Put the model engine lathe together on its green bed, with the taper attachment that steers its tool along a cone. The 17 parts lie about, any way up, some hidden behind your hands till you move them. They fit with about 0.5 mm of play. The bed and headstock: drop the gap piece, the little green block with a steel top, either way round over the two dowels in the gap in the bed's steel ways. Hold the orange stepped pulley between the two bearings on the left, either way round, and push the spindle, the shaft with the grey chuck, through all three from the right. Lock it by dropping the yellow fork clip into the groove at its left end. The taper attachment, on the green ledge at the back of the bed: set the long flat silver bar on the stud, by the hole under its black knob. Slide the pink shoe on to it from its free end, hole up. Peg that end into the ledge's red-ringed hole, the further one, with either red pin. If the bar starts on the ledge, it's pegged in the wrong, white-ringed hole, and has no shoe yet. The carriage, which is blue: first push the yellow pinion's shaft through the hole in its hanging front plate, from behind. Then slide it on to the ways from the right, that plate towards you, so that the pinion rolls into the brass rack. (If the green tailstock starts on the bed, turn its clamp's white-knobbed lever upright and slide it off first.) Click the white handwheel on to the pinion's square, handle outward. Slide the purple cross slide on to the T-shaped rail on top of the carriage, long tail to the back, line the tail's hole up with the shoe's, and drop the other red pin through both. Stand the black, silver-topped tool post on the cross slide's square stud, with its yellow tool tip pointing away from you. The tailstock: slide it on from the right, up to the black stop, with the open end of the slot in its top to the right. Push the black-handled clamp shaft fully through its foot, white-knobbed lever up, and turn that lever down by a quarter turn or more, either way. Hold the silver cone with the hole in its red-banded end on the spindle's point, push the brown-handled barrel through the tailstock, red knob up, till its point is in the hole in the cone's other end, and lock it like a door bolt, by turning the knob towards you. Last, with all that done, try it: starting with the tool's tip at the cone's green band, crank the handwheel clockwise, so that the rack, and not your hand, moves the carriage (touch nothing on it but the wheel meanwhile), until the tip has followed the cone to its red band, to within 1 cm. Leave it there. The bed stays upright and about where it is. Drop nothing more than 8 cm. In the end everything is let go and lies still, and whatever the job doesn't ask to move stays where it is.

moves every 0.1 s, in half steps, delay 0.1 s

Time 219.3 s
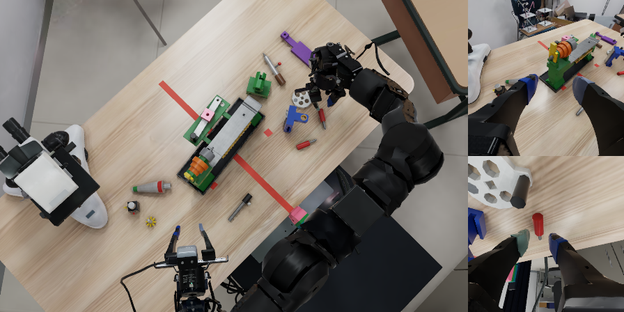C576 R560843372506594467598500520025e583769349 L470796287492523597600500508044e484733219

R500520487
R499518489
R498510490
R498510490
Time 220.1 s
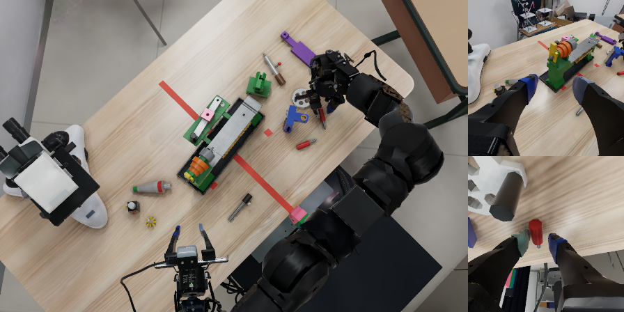C576 R561849369507594466598500520024e581770347 L470796287492523597600500508044e484733219

R495502496499500502483
R497500497500500500491
R497500497500500500493
R497502497500500500494
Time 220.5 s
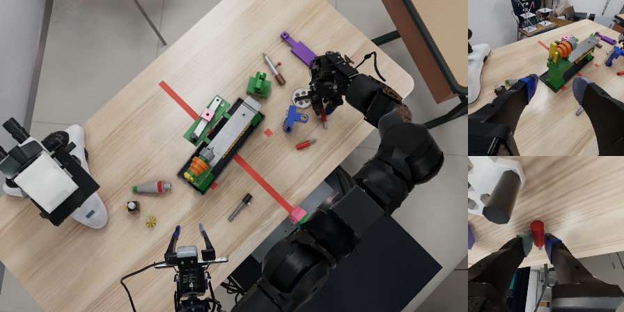C576 R561849368506594466598500519014e580770347 L470796287492523597600500508044e484733219

R496500499500500500494
R497500497
R497500497
hold
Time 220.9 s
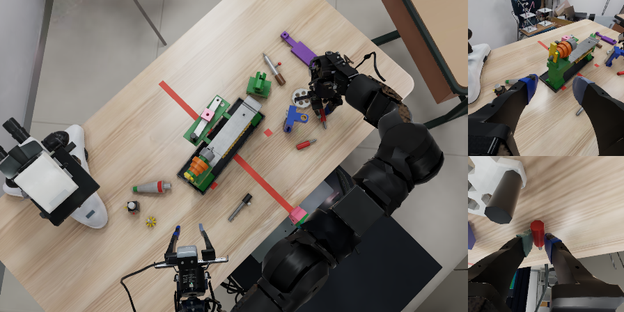C576 R561849368506594466598500519014e581770347 L470796287492523597600500508044e484733219

hold
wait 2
R503472500503498503490
R504444501506496505490
R510432500518488509490
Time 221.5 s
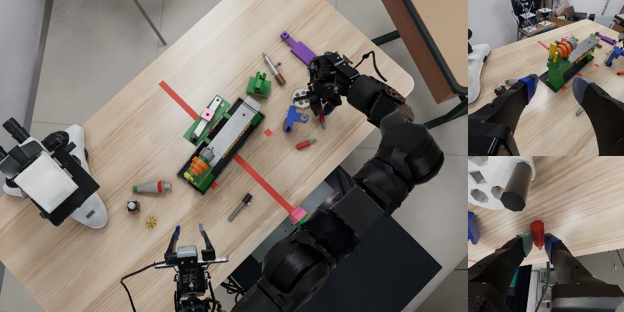C576 R559844368505594467598502520014e587770346 L470796287492523597600500508044e484733219

R514432498527484514490
R499434489529480515490
R489438488530482514490
R470444489530480517490
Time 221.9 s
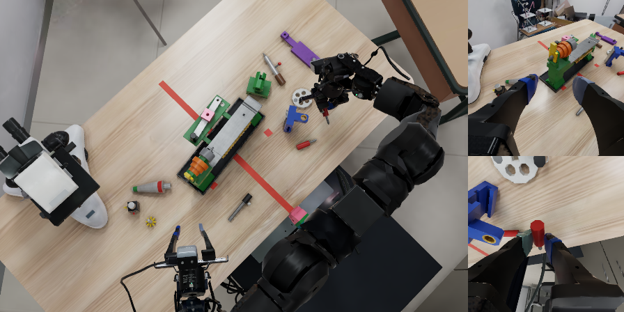C576 R558830367496599487595508532014e601767343 L470796287492523597600500508044e484733219

R460450489530480517490
R455458492530482517490
R452462492532484518490
R454468494531484519490
